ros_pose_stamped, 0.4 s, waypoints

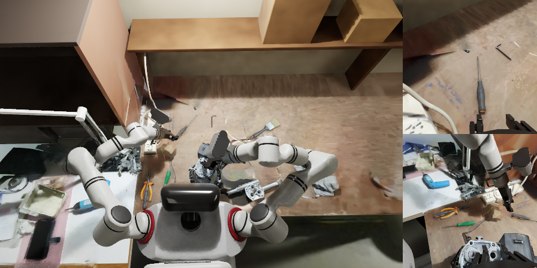R 250 -50 300, 21 56 -80, 94 -35 1, 24. L 470 111 102, 41 -32 -86, -62 -79 0, 45. Camera -101 -35 1204, 46 0 -89, -2 -100 -1
right_pose: {position: {x: 0.2505, y: -0.0504, z: 0.3004}, orientation: {x: -0.778, y: -0.542, z: -0.261, w: 0.179}}
right_gripper: {position: 0.0244}
left_pose: {position: {x: 0.4700, y: 0.1109, z: 0.1025}, orientation: {x: 0.911, y: -0.314, z: 0.254, w: 0.086}}
left_gripper: {position: 0.0446}

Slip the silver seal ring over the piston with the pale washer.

right_pose: {position: {x: 0.2503, y: -0.0498, z: 0.2919}, orientation: {x: -0.780, y: -0.539, z: -0.262, w: 0.178}}
right_gripper: {position: 0.0000}
left_pose: {position: {x: 0.4701, y: 0.1109, z: 0.1026}, orientation: {x: 0.908, y: -0.321, z: 0.255, w: 0.085}}
left_gripper: {position: 0.0450}
